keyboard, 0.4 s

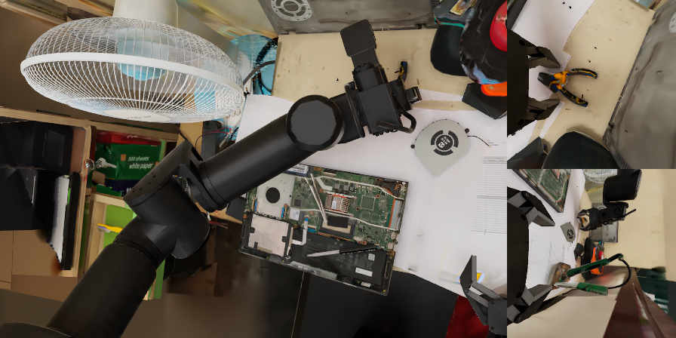R 61 750 -92, 2 29 96, 100 -2 -1, 107. L -129 840 153, -4 99 13, 96 0 28, 65. Camera 855, -44 90 4, 90 44 0

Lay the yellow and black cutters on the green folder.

L> x40
